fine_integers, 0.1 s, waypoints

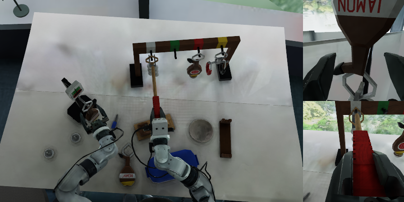R 400 19 215, 99 14 -9, 14 -99 0, 22. L 409 271 141, 82 55 -14, -56 83 -1, 62. Camera 73 27 1132, 37 1 -93, 6 -100 1
39967,1915,21512,-22482,-1582,-20468,2201,40852,27108,14136,-5068,16517,4301,6162

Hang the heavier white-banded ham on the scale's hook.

39898,1949,21586,-22470,-1574,-20442,0,39035,25670,14497,-5269,17493,4072,6201
